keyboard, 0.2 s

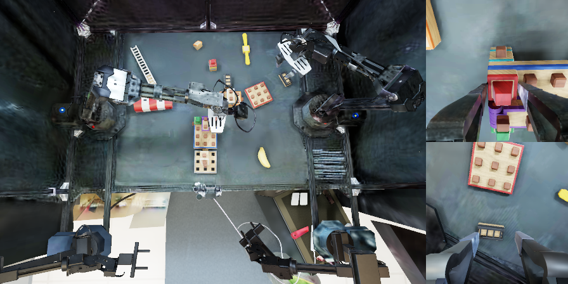R 293 904 469, -5 100 2, -59 -4 80, 47. L 9 945 270, -3 100 -1, 0 -1 -100, 30. Camera 1035, 1 98 19, 100 -1 0

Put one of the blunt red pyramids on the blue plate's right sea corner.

L> r1 w1 x11
